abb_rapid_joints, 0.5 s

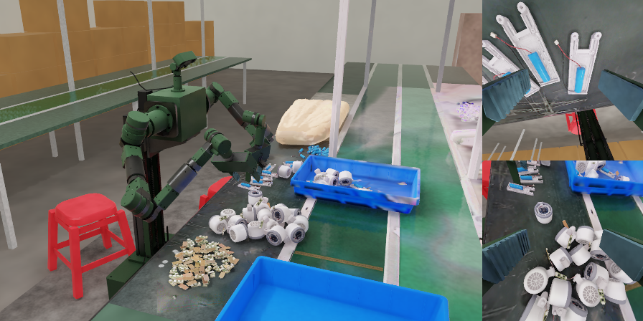R joints 156 -40 -120 -104 99 94 -33, 442 -289 183, 25 61 -75, 97 -18 17, 86. L joints -139 -101 156 -98 -57 123 -76, 359 41 52, -15 4 -99, -30 -96 0, 86. Camera 943 -1738 814, -32 88 -34, 94 34 0
T_ROB_R: MoveAbsJ [156.1,-39.9,-119.9,-104.4,98.7,94.2,-33.2], vmax, fine, tool0;
T_ROB_R: g_MoveTo 86.0;
T_ROB_L: MoveAbsJ [-138.9,-101.5,155.6,-97.6,-57.2,123.1,-75.6], vmax, fine, tool0;
T_ROB_L: g_MoveTo 85.9;

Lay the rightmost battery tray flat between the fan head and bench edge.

T_ROB_R: MoveAbsJ [155.7,-39.9,-120.1,-104.8,98.4,94.1,-33.2], vmax, fine, tool0;
T_ROB_L: MoveAbsJ [-136.8,-104.6,156.8,-95.0,-55.4,122.7,-77.1], vmax, fine, tool0;
T_ROB_L: g_MoveTo 81.0;
